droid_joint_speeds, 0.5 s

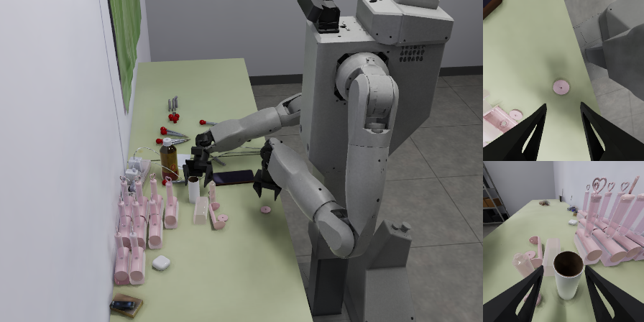R joints -2 -28 16 82 -16 7 65, 511 -131 79, 21 95 -22, 98 -22 -1, 68. L joints 7 26 -61 -120 -77 41 98, 249 -34 73, 2 -6 -100, -91 41 -4, 55. Camera 516 1581 1347, -9 -82 -56, -99 10 0

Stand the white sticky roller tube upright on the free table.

[-0.01, 0.02, 0.01, -0.04, 0.02, 0.02, -0.01, 0.24, -0.02, -0.05, -0.03, 0.17, 0.02, -0.13, -0.08, 0.38]
